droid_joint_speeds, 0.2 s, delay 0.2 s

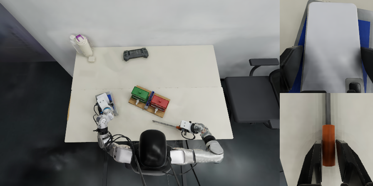R joints -13 -94 45 -3 42 -13 45, 175 -224 26, 12 54 -83, 97 -23 -1, 16. L joints -27 44 21 -8 -91 65 70, 320 311 94, 60 36 -72, 51 -86 0, 72. Camera 36 51 1104, 34 2 -94, 3 -100 -1

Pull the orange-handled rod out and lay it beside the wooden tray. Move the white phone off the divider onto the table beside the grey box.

[-0.01, 0.03, 0.00, 0.02, -0.01, -0.02, 0.01, 1.00, 0.00, 0.00, 0.00, 0.00, 0.00, 0.00, 0.00, 0.61]
